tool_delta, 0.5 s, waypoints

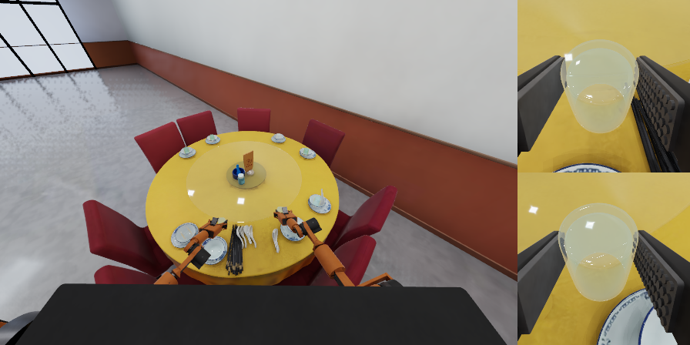R 142 880 590, -11 65 76, 99 0 14, 45. L -214 882 520, 18 65 74, 97 0 -24, 47. Base. Camera 1007, 0 68 73, 100 -1 0

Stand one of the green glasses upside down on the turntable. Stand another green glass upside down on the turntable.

R511482510504500498490 L519501520500500500492 B500500500
